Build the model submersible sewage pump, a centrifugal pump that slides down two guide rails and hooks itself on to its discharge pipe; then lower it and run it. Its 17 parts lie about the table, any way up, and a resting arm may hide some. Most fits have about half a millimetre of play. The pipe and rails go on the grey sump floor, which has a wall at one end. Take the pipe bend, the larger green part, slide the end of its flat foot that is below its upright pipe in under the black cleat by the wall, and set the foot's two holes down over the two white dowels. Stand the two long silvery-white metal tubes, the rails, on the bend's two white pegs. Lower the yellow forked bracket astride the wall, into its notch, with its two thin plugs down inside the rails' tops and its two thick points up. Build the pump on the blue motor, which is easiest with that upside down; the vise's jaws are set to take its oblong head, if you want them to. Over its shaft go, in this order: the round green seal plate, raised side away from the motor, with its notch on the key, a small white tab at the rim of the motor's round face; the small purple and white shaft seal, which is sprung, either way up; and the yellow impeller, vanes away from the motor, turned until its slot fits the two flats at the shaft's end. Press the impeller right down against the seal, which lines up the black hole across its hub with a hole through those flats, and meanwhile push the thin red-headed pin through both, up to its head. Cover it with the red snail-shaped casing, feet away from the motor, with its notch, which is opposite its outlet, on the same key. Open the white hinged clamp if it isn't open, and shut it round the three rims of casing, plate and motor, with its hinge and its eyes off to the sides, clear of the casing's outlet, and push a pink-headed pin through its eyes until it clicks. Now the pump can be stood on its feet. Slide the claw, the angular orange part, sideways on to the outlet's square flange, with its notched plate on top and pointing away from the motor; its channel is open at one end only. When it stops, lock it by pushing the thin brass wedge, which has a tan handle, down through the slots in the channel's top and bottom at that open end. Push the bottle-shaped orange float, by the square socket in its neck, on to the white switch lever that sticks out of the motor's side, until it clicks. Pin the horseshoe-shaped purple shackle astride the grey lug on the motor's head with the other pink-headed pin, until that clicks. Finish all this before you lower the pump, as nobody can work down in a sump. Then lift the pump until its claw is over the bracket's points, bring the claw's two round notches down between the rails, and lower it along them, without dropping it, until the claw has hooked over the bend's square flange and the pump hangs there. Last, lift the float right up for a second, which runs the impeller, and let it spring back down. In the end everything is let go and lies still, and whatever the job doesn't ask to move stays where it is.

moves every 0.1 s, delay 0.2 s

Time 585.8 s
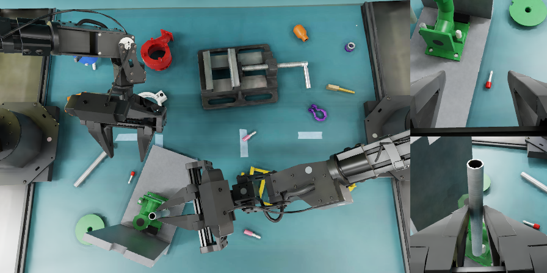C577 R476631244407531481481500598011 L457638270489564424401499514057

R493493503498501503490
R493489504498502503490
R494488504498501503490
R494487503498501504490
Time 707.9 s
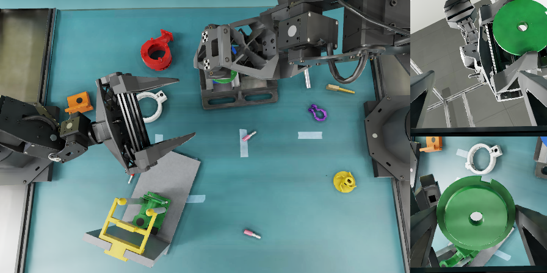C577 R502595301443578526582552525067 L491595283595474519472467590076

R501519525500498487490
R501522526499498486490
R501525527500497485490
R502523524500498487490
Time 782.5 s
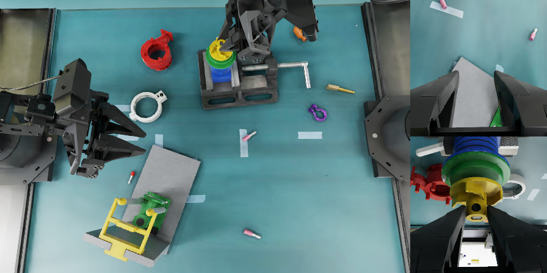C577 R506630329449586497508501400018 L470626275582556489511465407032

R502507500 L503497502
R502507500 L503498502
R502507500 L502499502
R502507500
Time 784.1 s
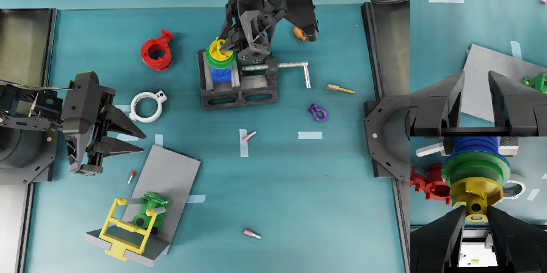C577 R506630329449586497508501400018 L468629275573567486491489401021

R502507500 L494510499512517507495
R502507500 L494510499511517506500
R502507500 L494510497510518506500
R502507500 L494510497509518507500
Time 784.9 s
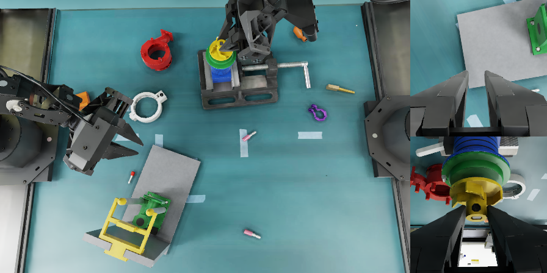C577 R506630329449586497508501400018 L464636274553582478446513417014

R502507500 L494510497505519506500
R502507500 L493509497505520507500
R502507500 L493509497504520507500
R502507500 L493509497503521506500
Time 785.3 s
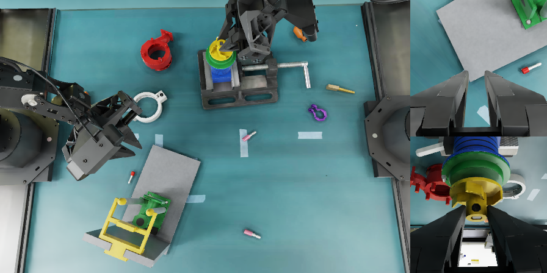C577 R506630329449586497508501400018 L462640274541587474425516435014

R502507500 L494509497502521506500
R502507500 L493509497501521506500
R502507500 L493509496500521506500
R502507500 L492509496499521506500
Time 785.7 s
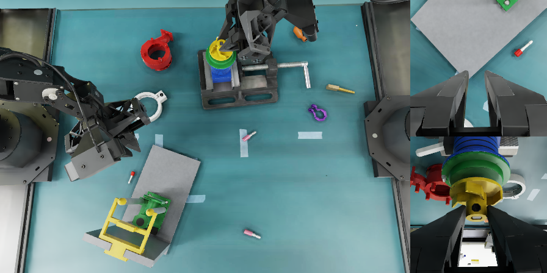C577 R506630329449586496508501400018 L460643274527591469410513460014

R502507500 L493508496498521506500
R502507500 L493508496497521506500
R502507500 L492508495496521506500
R502507500 L492508495495521506500
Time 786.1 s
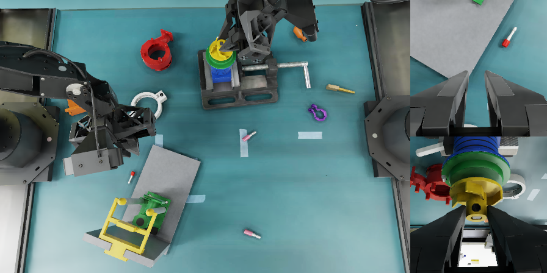C577 R506630329449586496508501400018 L459646274514593465402509483014

R502507500 L492507495494520506500
R502507500 L492507495494520505500
R502507500 L492507495493520505500
R502507500 L492507495492521505500
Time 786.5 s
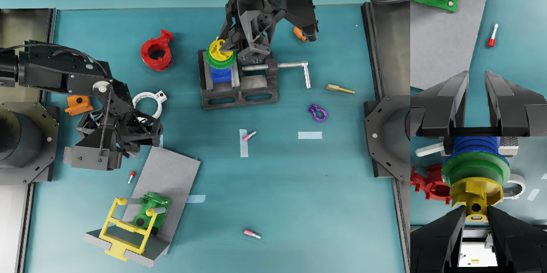C577 R506630329449586496508501400018 L457650273496591459401502514014

R502507500 L493507495494513504500
R502507500 L493506495496505503500
R502507500 L494506494
R502507500 L494506494
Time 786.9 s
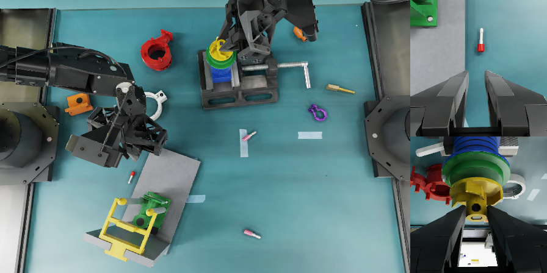C577 R506630329449586496508501400018 L456652273484588455406501535014

R502507500 L492508494
R502507500 L491508493
R502507500 L491506493
R502507500 L491504493
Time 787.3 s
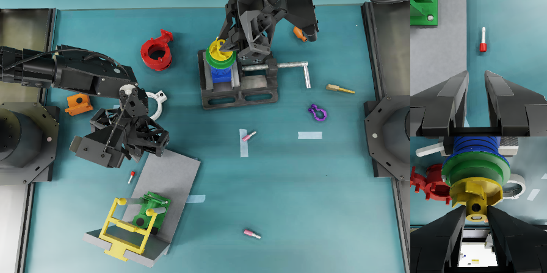C577 R506630329449586496508501400018 L456655272484588455406501535014

R502507500 L491502494
R502507500 L491501493
R502507500 L491500494
R502507500 L491500494
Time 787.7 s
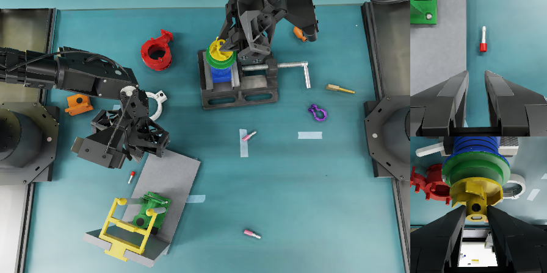C577 R506630329449586496508501400018 L456656272485588455406501535014

R502507500 L493499495
R502507500 L495499496
R502507500 L498498498
R502507500 L500498499
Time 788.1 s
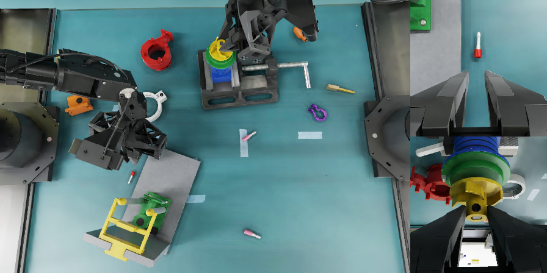C577 R506630329449586496508501400018 L454657271483587454406500535014

R502507500
R502507500
R502507500
R502507500
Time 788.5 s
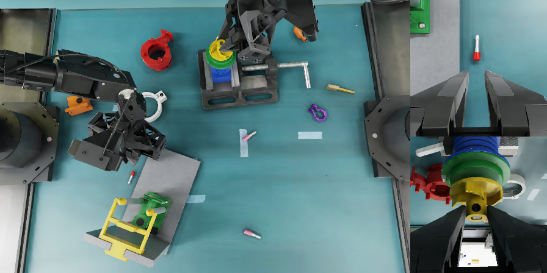C577 R506630329449586496508501400018 L454656271482587454406500535014

R502507500
R502507500 L500507498
R502507500 L498513495
R502507500 L498514495
R502507500 L498515495
R502507500 L498514496
R502507500 L497513497
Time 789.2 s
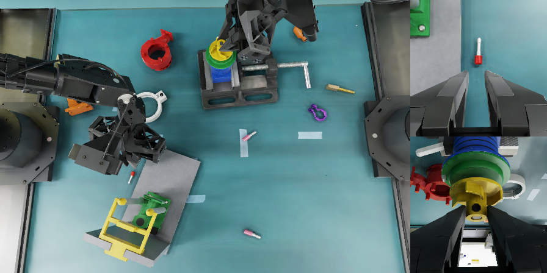C577 R506630329449586496508501400018 L454658269484587454406501535014

R502507500 L498512497
R502507500 L498513497
R502507500 L498513497
R502507500 L497512497
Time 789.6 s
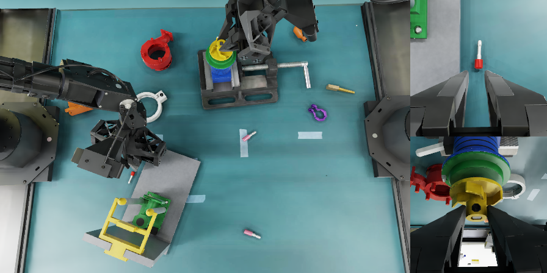C577 R506630329449586496508501400018 L454662268484587454406501534014

R502507500 L497509498
R502507500 L498506499
R502507500 L498504500
R502507500 L498504500
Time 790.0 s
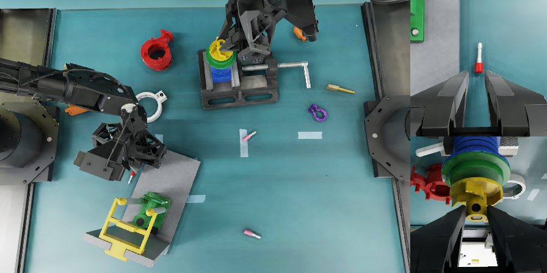C577 R506630329449586496508501400018 L454664267484587454406501534014

R502507500 L498504500
R502507500 L498504500
R502507500 L499503500
R502507500 L499502500
R502507500
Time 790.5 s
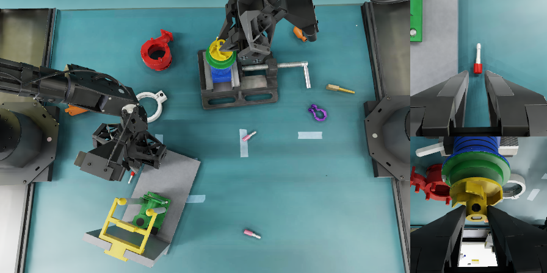C577 R506630329449586496508501400018 L453665267483587454406500535014

R502507500
R502507500
R502507500
R502507500
R502507500 L500502500
R502507500 L500504499
R502507500 L499505499
R502507500 L499505498
R502507500 L499505498
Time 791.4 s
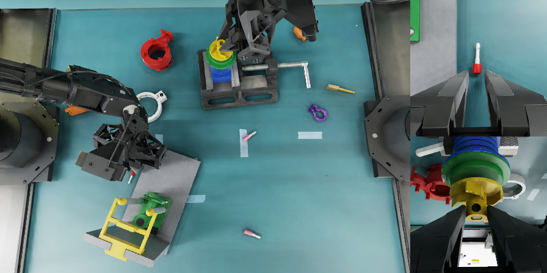C577 R506630329449586496508501400018 L453666267483587454406500535014

R502507500 L500505498
R502507500 L500503498
R502507500
R502507500
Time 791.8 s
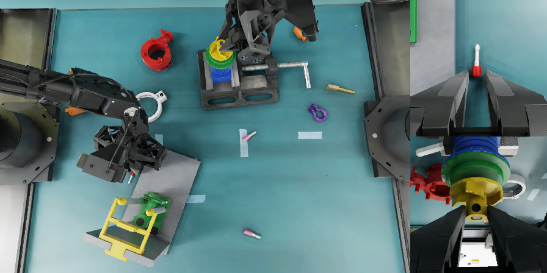C577 R506630329449586496508501400018 L453668267483587454406500535014

R502507500
R502507500
R502507500
R502507500
R502507500
R502507500
R502507500
R502507500
R502507500
R502507500
R502507500 L500500500500501500486
R502507500 L500500500500501500486
R502507500 L499500501501501500493
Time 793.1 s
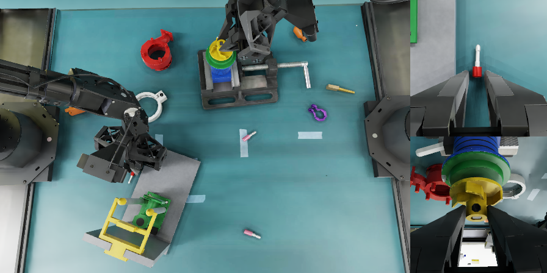C577 R506630329449586496508501400018 L453668267483587454406500535014

R502507500 L499500501501501500493
R502507500 L499500500500500500493
R502507500
R502507500
R502506500
R502507500
R502507500
R502506500
R502506500
R502507500
R502507500
R502506500
R502506500
R502506500
R502507500
R502507500 L502487503500497500493
R502506500 L504474507500494501493
R502506500 L510470514498486501493
R502506500 L516471521497480499493
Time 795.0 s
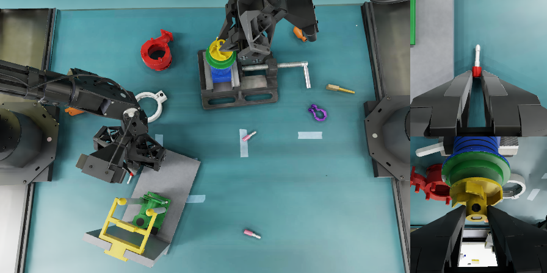C577 R506630329449586496508501400018 L452667267482587454406499535007

R502506500 L522475528497475499493
R502507500 L523477528497474499493
R502506500 L524478528497473499493
R502506500 L524478529497473499493
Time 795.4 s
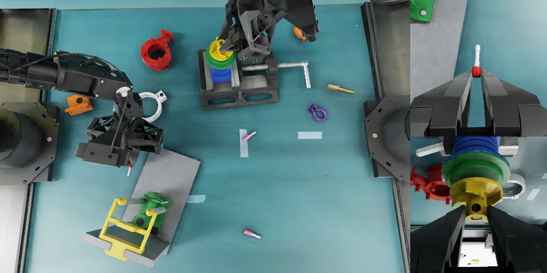C577 R506630329449586496508501400018 L453660271487585449402496518007

R502506500 L523478530497474499493
R502506500 L523478531497474499493
R502507500 L524478531497474498493
R502507500 L523478531497474498493
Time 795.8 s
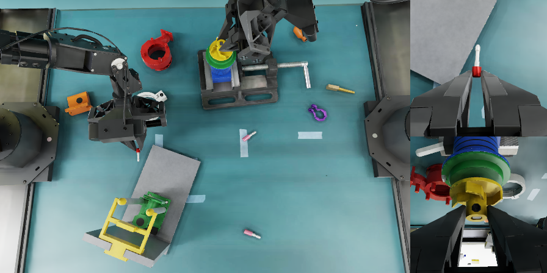C577 R506630329449586496508501400018 L459655279501583445401492486007

R502506500 L523478531498474498493
R502506500 L524478532498473498493
R502506500 L524478533498473498493
R502506500 L523477534498474498493
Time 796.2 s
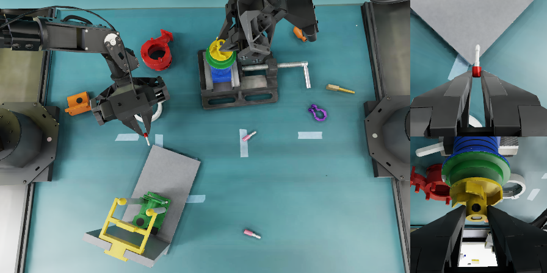C577 R506630329449586496508501400018 L463651287515582444410488459007

R502506500 L523477535498474498493
R502506500 L523476534498474498493
R502506500 L522476535499474498493
R502506500 L522475535499474498493
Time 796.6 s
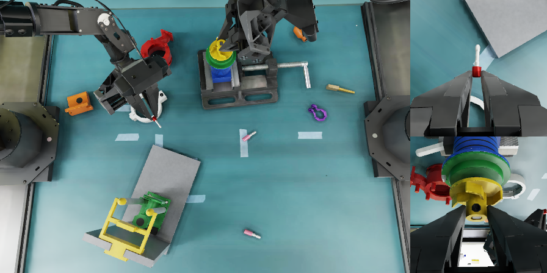C577 R506630329449586496508501400018 L469648295528581448425484435007

R502506500 L522475536499473497493
R502506500 L522474536499473497493
R502506500 L522474536499474497493
R502506500 L522473536499474497493
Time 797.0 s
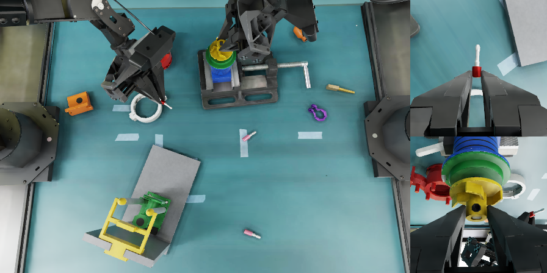C577 R506630329449586496508501400018 L474644303539581455448479417007

R502506500 L522473537499474497493
R502506500 L521473537500474497493
R502506500 L521473537500474498493
R502506500 L521473537500475498493
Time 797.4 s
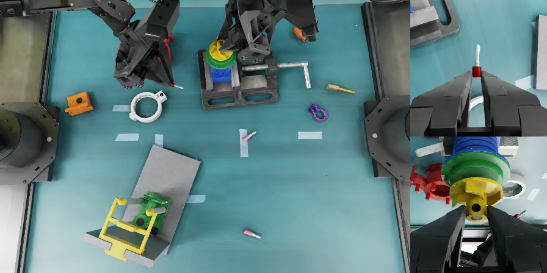C577 R506630329449586496508501400018 L479640310547581464471475407007

R502506500 L522474534501478497493
R502506500 L522477530501481497493
R502506500 L520481524501485497493
R502506500 L519484518501491497493
